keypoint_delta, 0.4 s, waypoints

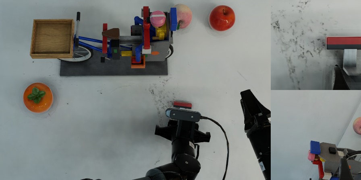R 245 691 230, -22 14 97, 29 95 -7, 31. L 131 917 246, 10 68 73, 99 1 -14, 29. Camera 934, 0 94 34, 100 0 0

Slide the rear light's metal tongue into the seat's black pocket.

R500500500501504500499496500 L499500504499501499508502499
